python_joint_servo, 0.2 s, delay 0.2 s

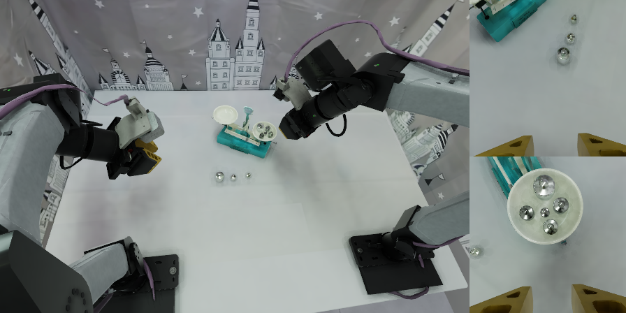R joints 39 89 71 -47 1 2, 283 -76 160, 34 26 -90, 61 -79 0, 21. L joints 13 68 55 -73 44 83, 209 242 184, 21 -66 -72, -95 -32 1, 25. Camera -73 127 626, 51 -11 -85, -11 -99 6
right.servo_j([0.689, 1.546, 1.242, -0.826, 0.012, 0.031])
right.gripper.move(0.021)
left.servo_j([0.234, 1.190, 0.963, -1.275, 0.771, 1.456])
left.gripper.move(0.025)

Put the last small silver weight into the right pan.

right.servo_j([0.702, 1.437, 1.286, -0.995, 0.015, 0.035])
left.gripper.move(0.026)
